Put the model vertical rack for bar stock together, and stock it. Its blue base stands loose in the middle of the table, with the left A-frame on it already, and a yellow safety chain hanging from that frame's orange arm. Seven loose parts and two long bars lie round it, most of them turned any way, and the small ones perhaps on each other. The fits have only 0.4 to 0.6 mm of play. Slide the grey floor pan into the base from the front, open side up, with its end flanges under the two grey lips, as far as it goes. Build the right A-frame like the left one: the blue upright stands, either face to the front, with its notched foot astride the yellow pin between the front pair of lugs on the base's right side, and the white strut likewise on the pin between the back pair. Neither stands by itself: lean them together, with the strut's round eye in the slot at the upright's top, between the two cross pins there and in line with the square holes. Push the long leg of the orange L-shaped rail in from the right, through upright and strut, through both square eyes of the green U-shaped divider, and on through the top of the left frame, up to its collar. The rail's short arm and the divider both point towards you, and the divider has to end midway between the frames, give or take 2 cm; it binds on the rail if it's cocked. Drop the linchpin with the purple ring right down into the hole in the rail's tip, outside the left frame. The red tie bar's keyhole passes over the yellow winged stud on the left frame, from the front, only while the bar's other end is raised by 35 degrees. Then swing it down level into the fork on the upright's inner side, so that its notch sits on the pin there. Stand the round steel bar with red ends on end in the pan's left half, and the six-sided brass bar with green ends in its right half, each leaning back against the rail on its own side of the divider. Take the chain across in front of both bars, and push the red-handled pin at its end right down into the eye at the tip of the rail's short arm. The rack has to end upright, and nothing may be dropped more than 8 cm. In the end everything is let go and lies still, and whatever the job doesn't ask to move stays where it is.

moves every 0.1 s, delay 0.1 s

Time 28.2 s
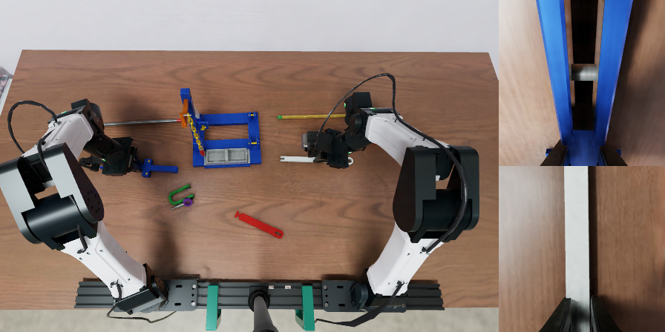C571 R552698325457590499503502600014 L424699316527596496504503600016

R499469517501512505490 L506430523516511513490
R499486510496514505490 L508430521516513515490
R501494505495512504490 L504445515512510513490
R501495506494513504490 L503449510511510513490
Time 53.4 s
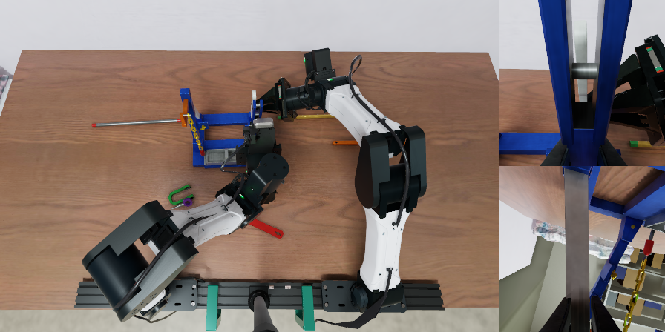C571 R506671354409542503509527404014 L507659334493518598600501507016

L507478496503501497490
L506477496504501497490
L506476497504501497490
L506476497504500497490
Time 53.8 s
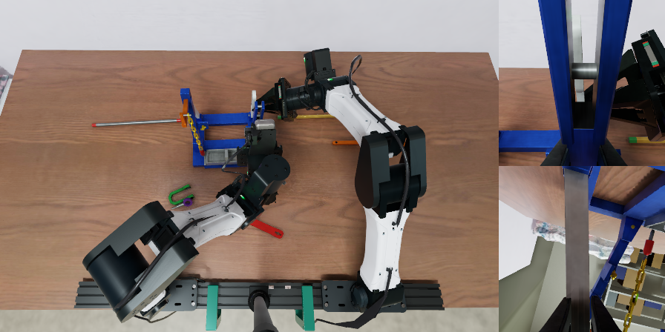C571 R506671354409542503509527404014 L507660333494519598600502506016

L505478498504500497490
L503481499504500497490
L499489500
L499496500
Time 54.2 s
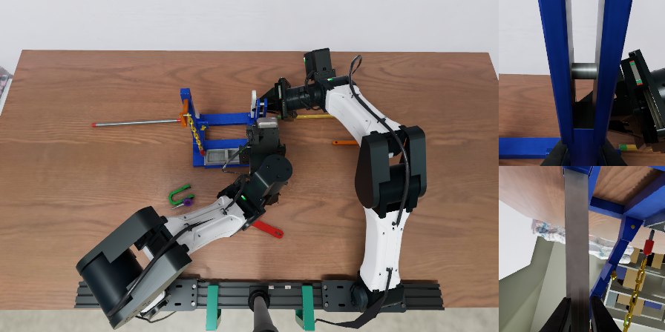C571 R506671354409542503509527404014 L509655332496516599600499505016

hold
hold
hold
hold
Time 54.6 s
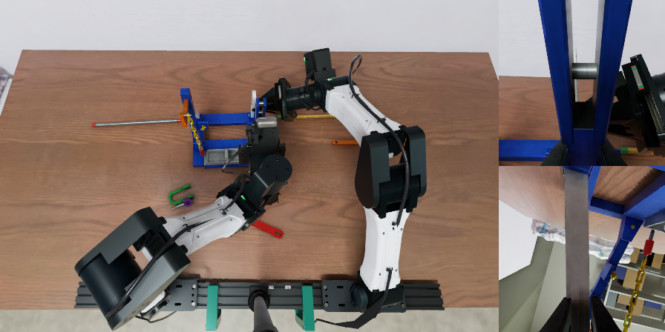C571 R506671354409542503509527404013 L509654332495515599600499506016

hold
L499503501
L497506502
L496509503
L494513504498499502490
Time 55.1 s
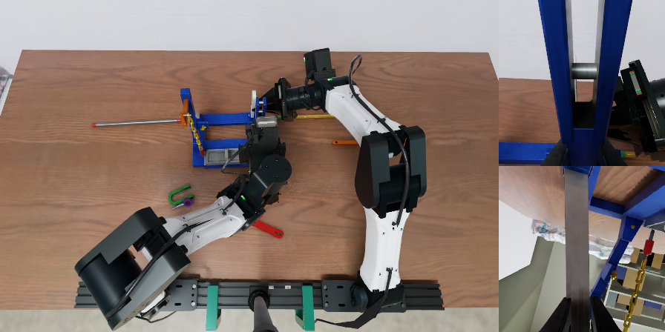C571 R506671354409542503509527404013 L509652333495513599600497505016

L494516503497499502490
L495517503497500503490
L495517503497500503490
L495517503497500503490
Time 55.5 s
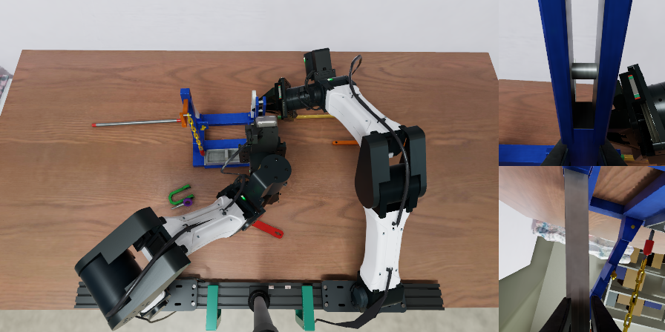C571 R506671354409542503509527404013 L509652333495513599600496505016

L495518502497500503490
L495519502497500503490
L495519502496500504490
L496517501496500504490
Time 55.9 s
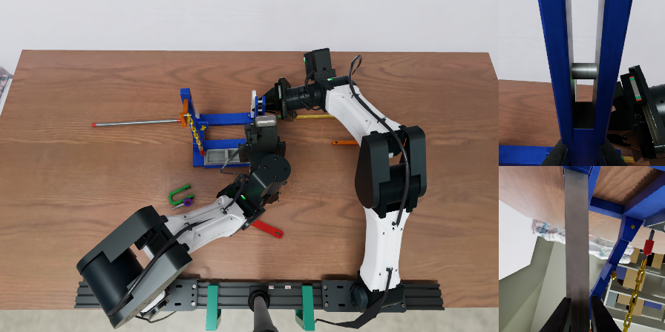C571 R506671354409542503509527404013 L509653333494513599600496506016

L497511499497500502490
L499507499
L499504499
L500502500
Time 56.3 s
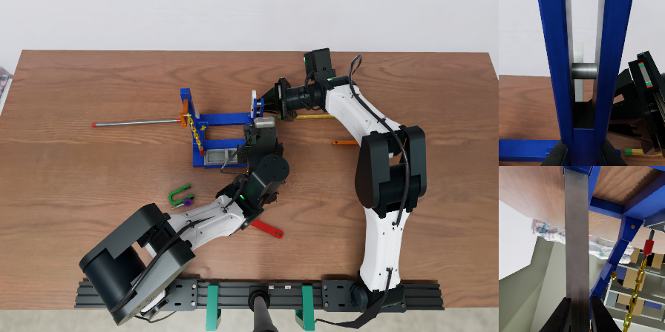C571 R506671354409542503509527404013 L508655333494515599600499506016

hold
hold
hold
hold
L498502501
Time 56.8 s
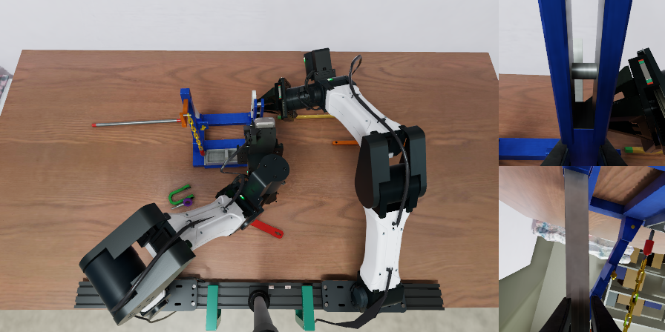C571 R506671354409542503509527404013 L508656333494515599600500506016

L497504501
L497506502
L497506502501501500490
L499502501
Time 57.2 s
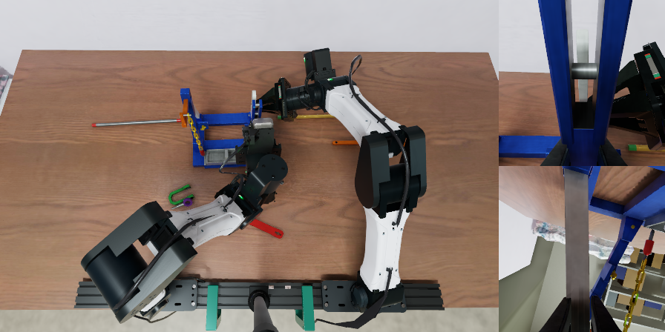C571 R506671354409542503509527404014 L507658334493516598600500507016

hold
L501498500
L501498500
L500498500
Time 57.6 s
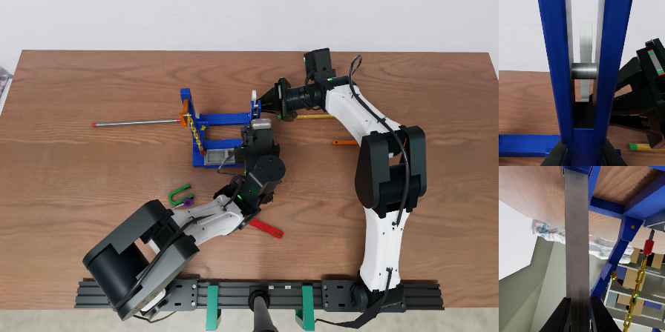C571 R506671354409542503509527404014 L506659334494516599600499506016

hold
hold
hold
hold
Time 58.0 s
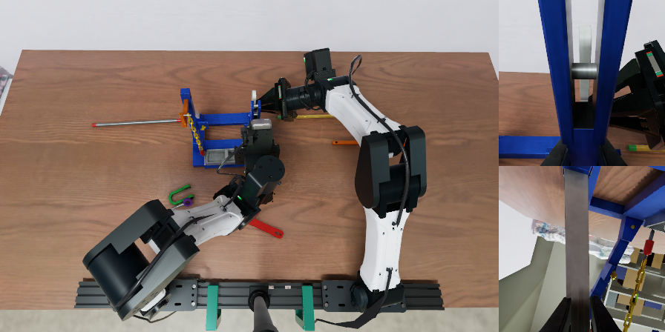C571 R506671354409542503509527404014 L506658334494515599600499506016

hold
L500501500
L501504500
L501507500499499499490
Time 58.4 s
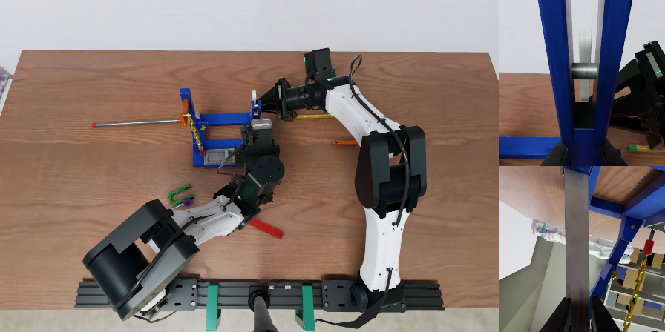C571 R506671354409542503509527404014 L506658334494515599600499506016

L501507500
L500503500
hold
hold
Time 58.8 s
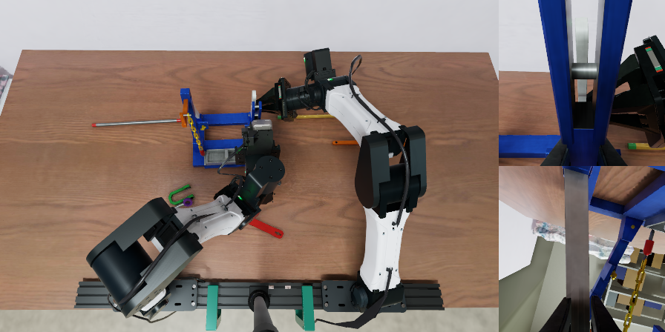C571 R506671354409542503509527404013 L507660334495516599600500505016

L500504500499499500490
L501507500
L500510500498499501490
L500510500
L500508500
L500508500
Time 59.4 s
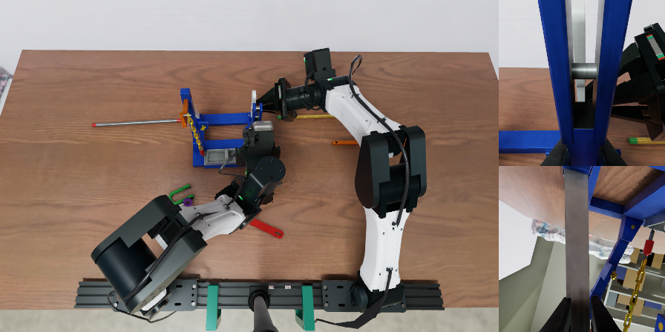C571 R506671354409542503509527404014 L507663334495517598600501505016

L500508501499499500490
L500506500
L500504500
L500504500
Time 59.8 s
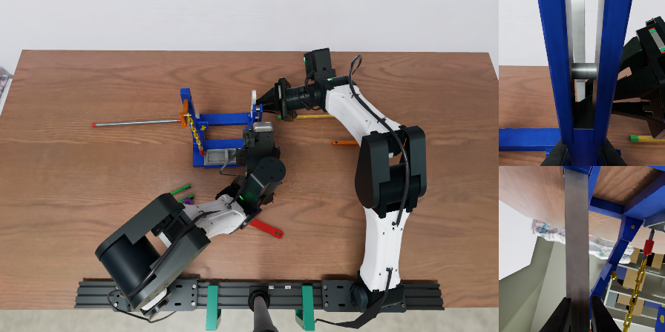C571 R506671354409542503509527404013 L507664334495517598600501505016

L500504500
L500504500
L500504500
L500503500
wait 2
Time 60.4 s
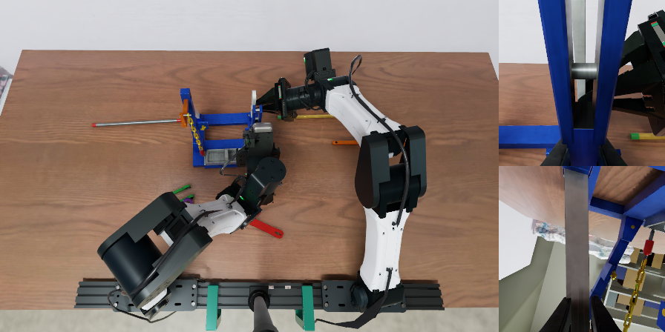C571 R506671354409542503509527404013 L507665334494518598600501505016

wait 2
L499501502499499500490
L498503504497499499490
L498503506495499499490
L498503506494500499490
L498500506494500499490
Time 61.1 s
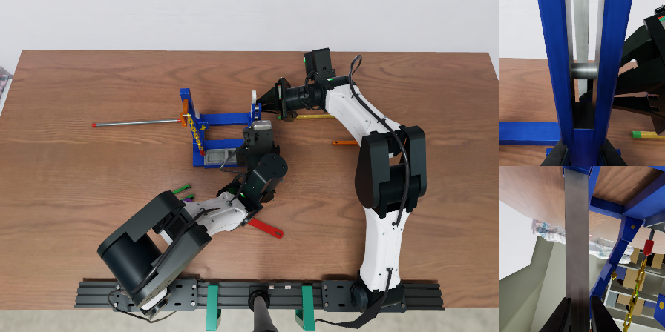C571 R506671354409542503509527404013 L507666336493522597600500507016

L498498506495500499490
L499496506495500498490
L498498506494501498490
L498498506494501498490
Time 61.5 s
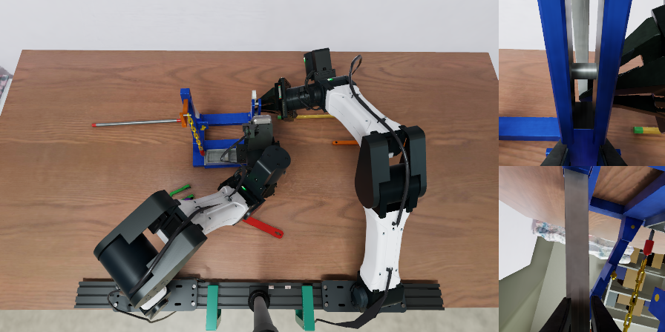C571 R506671354409542503509527404014 L507667337493528596600500507016

L498499506494501498490
L498499506494501499490
L498499506494501499490
L498499504496501499490
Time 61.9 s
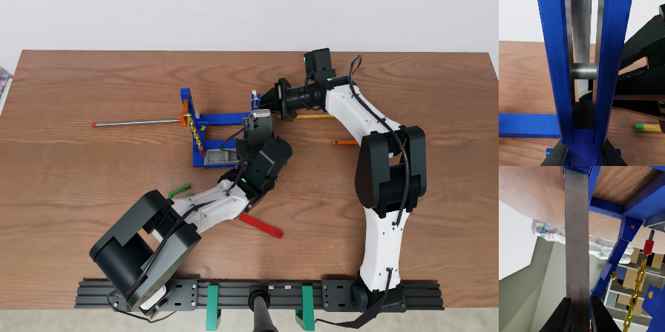C571 R506671354409542503509527404014 L507667339493535594600500508016

L498498503
L498498503
L498499502
L498499502
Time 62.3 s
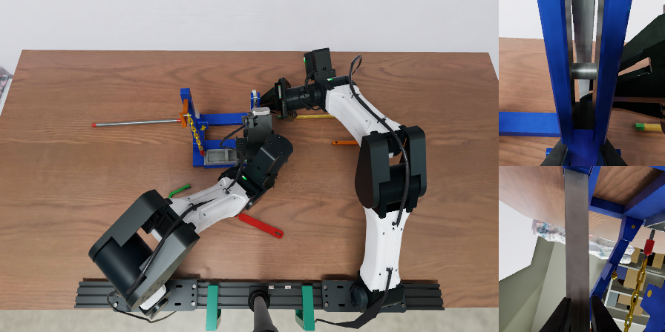C571 R506671354409542503509527404014 L506667340493536593600500508016

L499499502
hold
hold
hold
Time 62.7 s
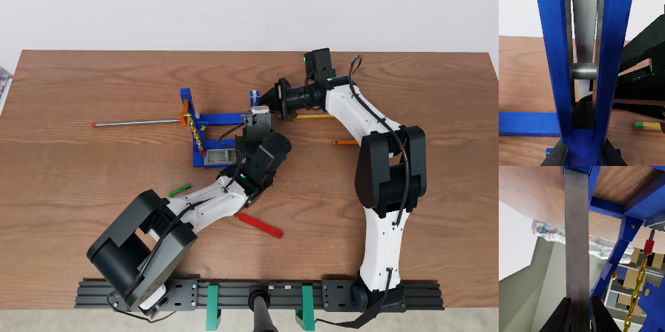C571 R506671354409542503509527404014 L506667340494538592600499507016

hold
L499500502498500500490
L499501503497500500490
L499501503496500500490
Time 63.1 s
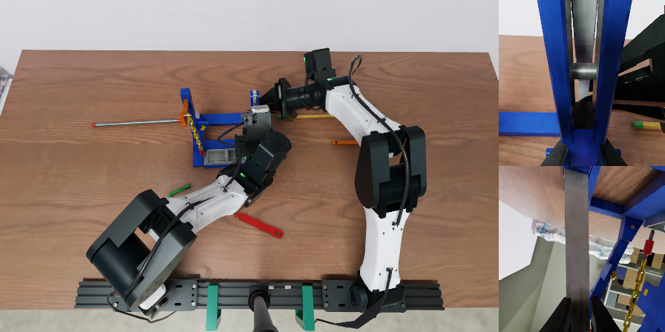C571 R506671354409542503509527404014 L506667340494538592600499506016

L499501504496499500490
L499501504495499500490
L499501504495499500490
L500500504
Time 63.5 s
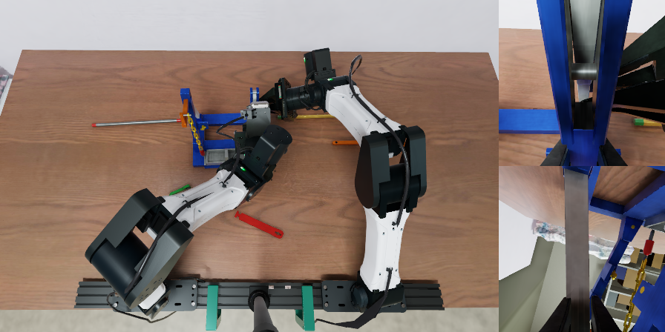C571 R506671354409542503509527404014 L506668341495544590600499506016

L500500503
L499501502
L499501502
L499501502
L499501502
L499501502
L499501502
L499501502
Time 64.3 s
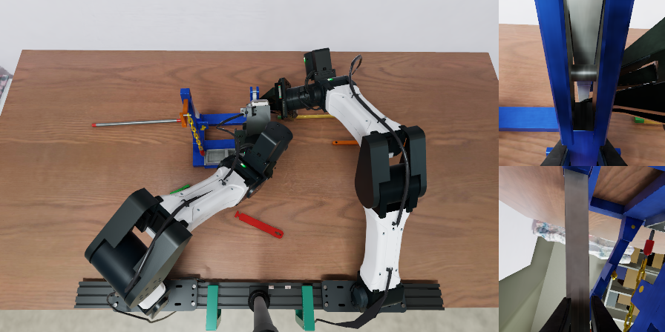C571 R506671354409542503509527404013 L506668342495546589600499506016

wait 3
L500500501500500500529
L500500500500500500529
L501499499500500500521
L507494496
R500500500499501500529 L509493496502502498500
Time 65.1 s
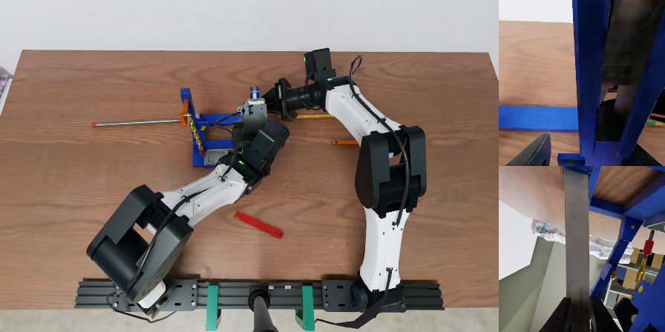C571 R506671354409542503510528404014 L504670343492547588600501509044

R500500500499501500529 L509492496502502498500
R500500499499500500521 L510490497503502497500
R499497499 L511487499505502496500
R498496499 L510485501506502495500
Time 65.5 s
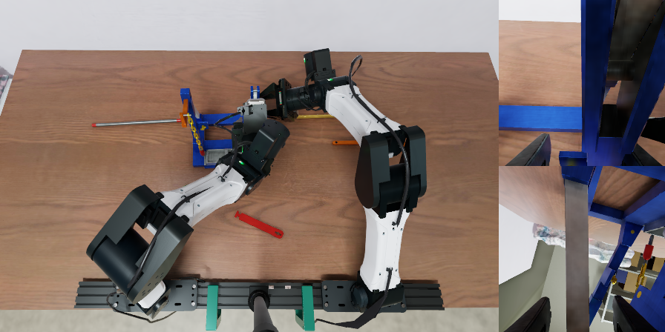C571 R506672354410544504509527404041 L504669343492547588600500509044

R498496499 L509487500505502496500
R497495499 L508491498503502497500
R497495498 L508493497502502498500
R497495498 L508493497502502498500
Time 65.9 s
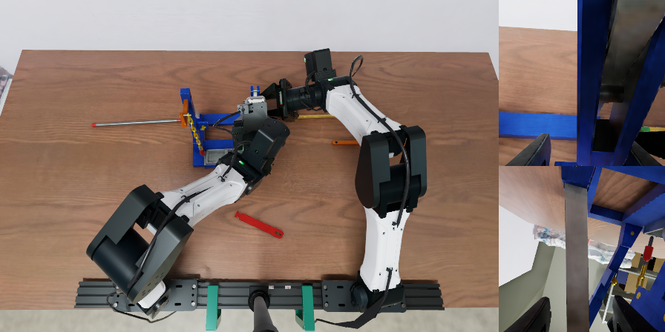C571 R507673354411545504509527404041 L504668344493544589600498509044

R497495499 L508493497502502498500
R497495499 L508493497502502498500
R497496499 L508493497502502498500
R497496499 L507494497501502498500
R497497499 L506495497501502498500
R497497499 L506496498501502498500
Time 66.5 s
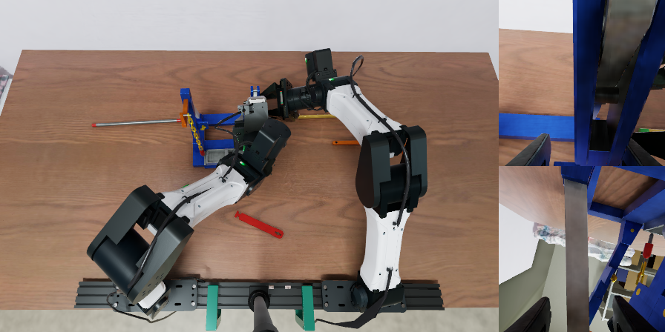C571 R507672354410544504509527404041 L505667344492543590600498510044

R497498499 L505496498500503498500
R497499499 L505497498500503498500
R497499499 L504498498500503498500
R498500499 L504499498
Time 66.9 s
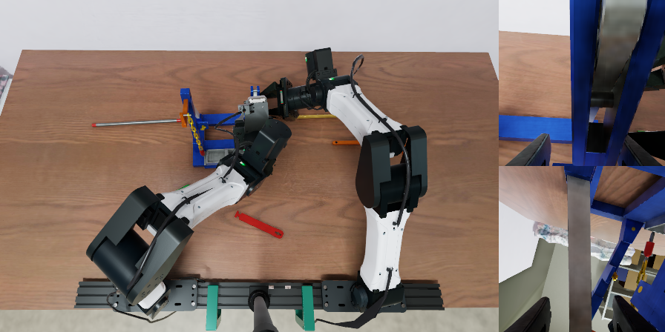C571 R507671354410543504509527404041 L505665344493542591599497509044

R498501499 L502503498
L500507498
L499508498497500502500
L499508498497500502500
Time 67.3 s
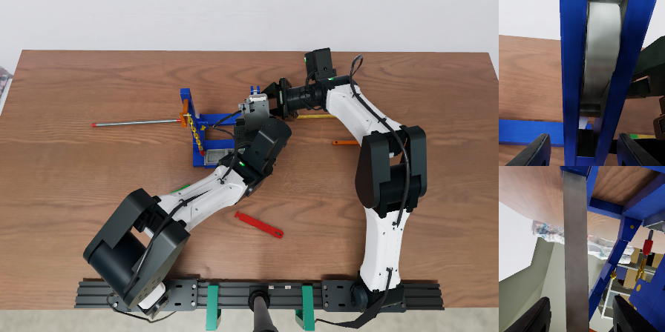C571 R506671354410543503509527404041 L506664344495541591600494508044

R506487500503500500500 L498500490499501501500
R513472500505500501500 L497491482501501500500
R526467500507500500500 L495487470500500500500
R539462504510501500500 L492484465500498500500
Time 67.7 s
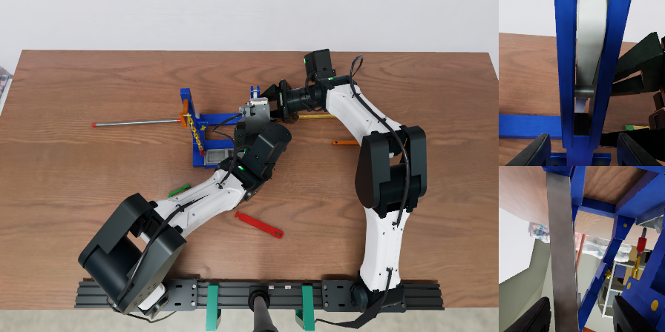C571 R507671351410543500511522403041 L508663340499542591600495504044

R542465507513502499500 L486484472501495500500
R545480506516502495500 L473492477497495501500
R542495500517500491500 L460502479493495503500
R539503496517499489500 L457507480491496503500
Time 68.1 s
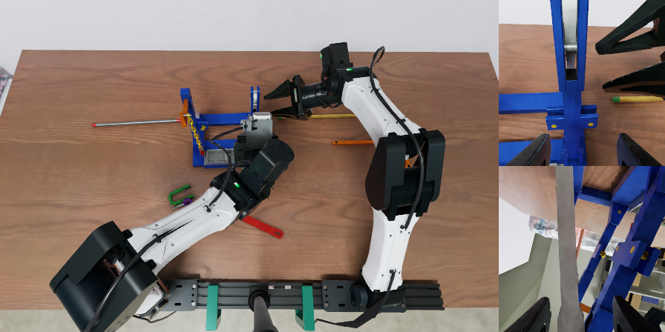C571 R515664350410543501511526404041 L507661328504548588600496498044

R541509494518499486500 L459508481490498502500
R544513493517499484500 L457511482489499503500
R543513494517500483500 L459512483489499503500
R544512494517499482491 L460512482489500504487
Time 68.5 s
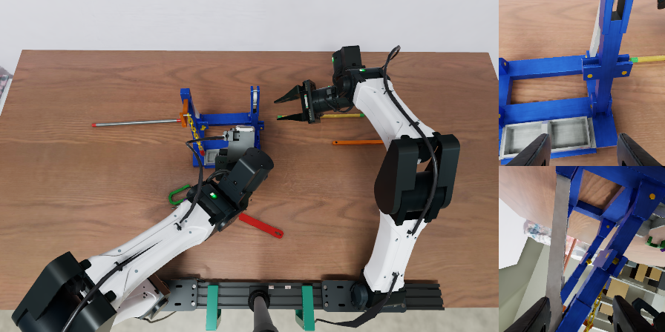C571 R522666348413549504517538409041 L498665318506561579600498494044

R545512492517498482491 L460513481488502505487
R544512493516498483495 L461512482489502505494
R546513492516497482500 L463512481489503505500
R547514491516497481500 L462514479487504506500
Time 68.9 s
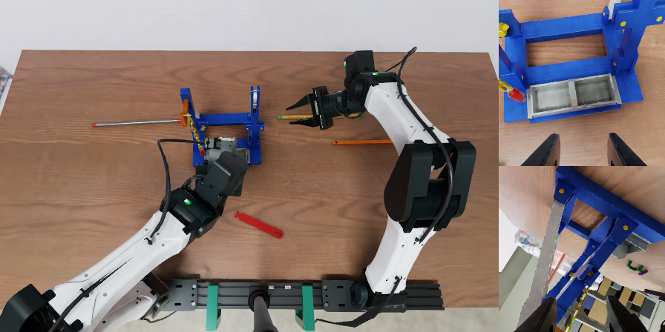C571 R530668346419558509525548416033 L488669310509572568599499488031

R545513491515497482500 L464513480488503506500
R546512491515496482500 L465513480489504505500
R547512491515496481500 L464514478488505505500
R547512491514496481500 L464515478488505506500
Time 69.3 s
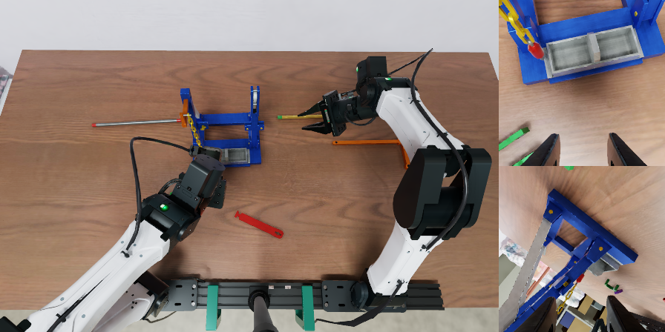C571 R539671343426566513536555425033 L479673301511583555598499482031

R548512490513496481500 L466515477488505506500
R548511491514496481500 L465516475487506506500
R547511490513496481500 L464515476488506506500
R549511490514496480500 L466518476488506506500
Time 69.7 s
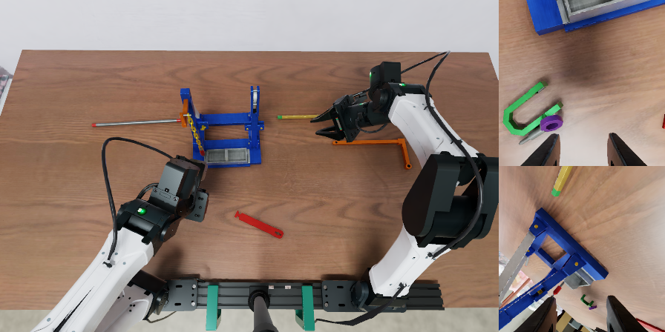C571 R548673341433572518546559434033 L469678292512591540597498477031

R551511489514495479500 L467521475488507505500
R548511489512496481500 L470520478489506505500
R552511488513495479500 L480524492494505505500
R556512486514494477500 L488529505498504504500
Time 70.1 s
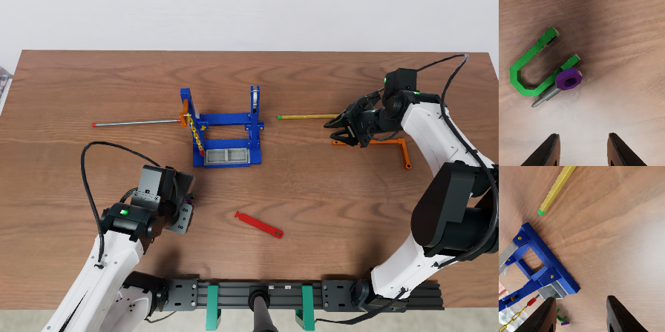C571 R557675339442578524557560445033 L462684284513595527596495471031

R560512484515493475500 L489525505498501504500
R562512483515492474500 L487517499497499505500
R562512482514491473500 L488507500499497505500
R561512481513491473500 L488505501499497505500
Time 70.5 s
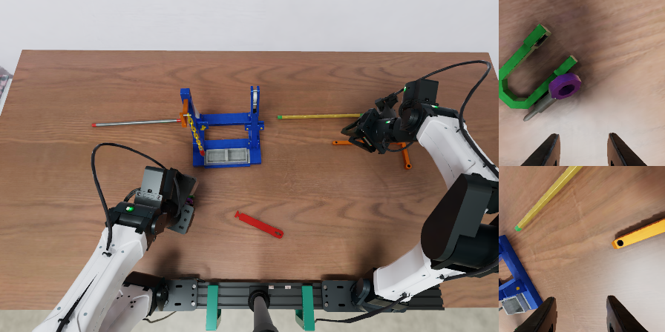C571 R569677337452581533569558457033 L462689284515596525594494466031

R560512480513491473500 L487505501499496505500
R560512479513491473500 L487505501499496505500
R559512478512491473500 L488504501500497505500
R558512477511491473500 L491503501500498504500
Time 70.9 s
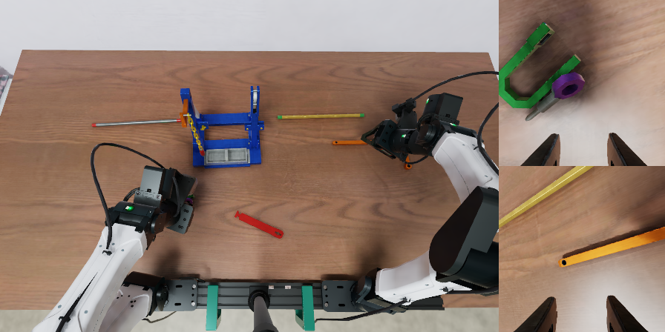C571 R585680334467583545585547476033 L461690285514596524594494467031

R557511477511491474500 L493502501500499503500
R556511476511491474500 L496501501
R555510476510492474500 L498500500
R552509475509492474500
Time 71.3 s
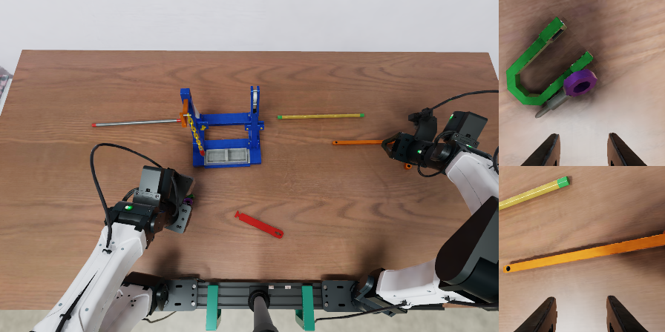C571 R598681332478580556594533489033 L460691285511596524595497468031

R549512478508493476500
R544514480506494478500
R536515482503495482500
R523516483499497488500
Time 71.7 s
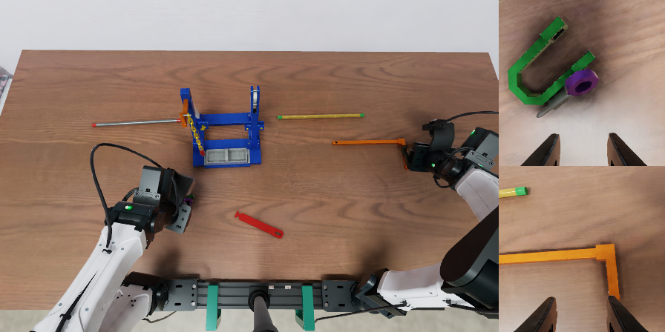C571 R612682329491574566599511500033 L459691285511596524595497468031

R515521487497499493500
R510526490496501496500
R509528491496502498500
R508527489495503499500
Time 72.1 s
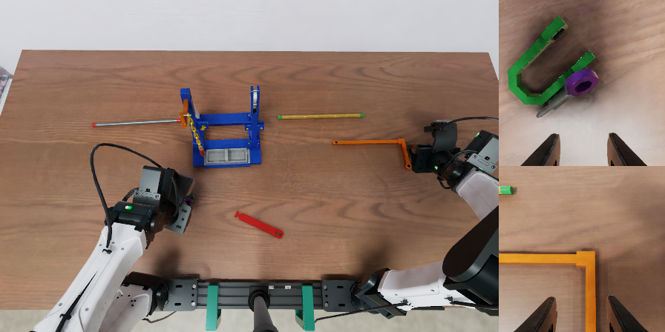C571 R616684331495572570600501506033 L459691285511596524595497468031

R508525489495503499500
R508524490495503498500
R507524490495503498500
R507523491495503498500
